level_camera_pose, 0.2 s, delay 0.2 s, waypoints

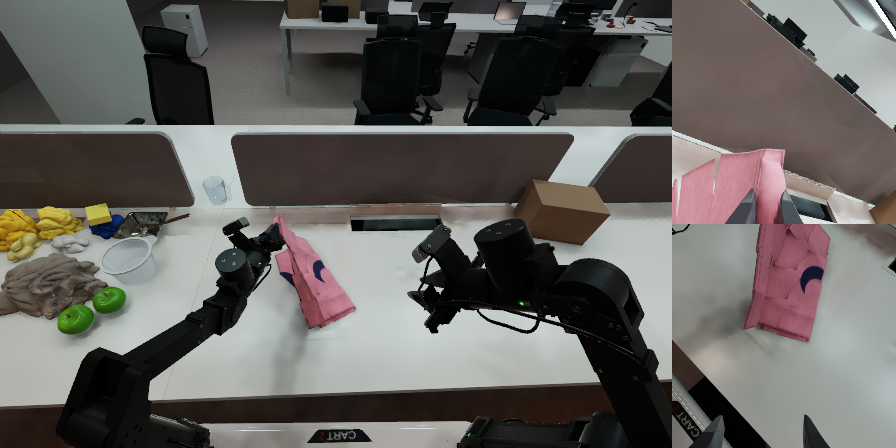R 161 455 293, -50 72 47, 68 0 73, 39. L -142 567 540, 27 -3 96, 73 -64 -23, 13. Camera 856, 2 71 70, 100 -3 0
R540614323450572547568500573039 L464642385527497596573436477013

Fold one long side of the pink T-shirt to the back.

R540614323449572547568500574038 L448624385549482585549425456000
